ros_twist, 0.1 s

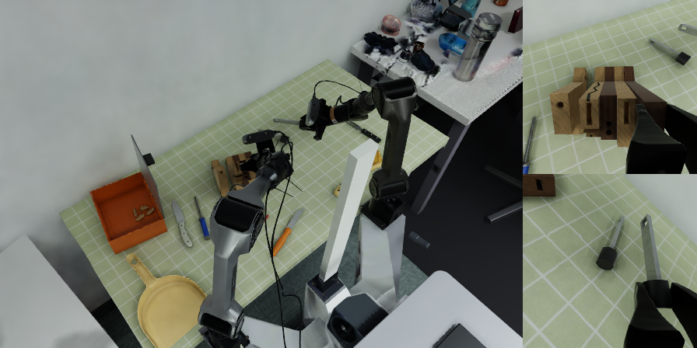R 389 -340 71, 71 29 -65, 61 -71 36, 28. L 312 -76 148, 65 -26 -71, -38 -92 -2, 22. Camera -321 443 1147, 47 -39 -79, -64 -77 0

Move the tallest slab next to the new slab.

right_twist: {linear: {x: 0.000, y: 0.000, z: 0.000}, angular: {x: 0.00, y: 0.00, z: 0.00}}
right_gripper: {position: 0.016}
left_twist: {linear: {x: 0.006, y: 0.007, z: -0.013}, angular: {x: 0.00, y: -0.03, z: 0.00}}
left_gripper: {position: 0.011}
